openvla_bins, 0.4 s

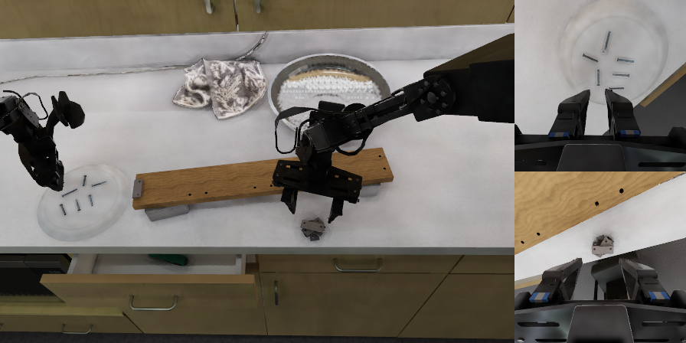R 105 78 747, 5 61 79, 95 20 -22, 65. L -434 23 844, 5 61 79, 52 66 -54, 25. Camera 715, -6 -61 -79

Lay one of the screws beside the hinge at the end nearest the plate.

130 138 141 125 127 126 255 132 135 140 128 127 127 63
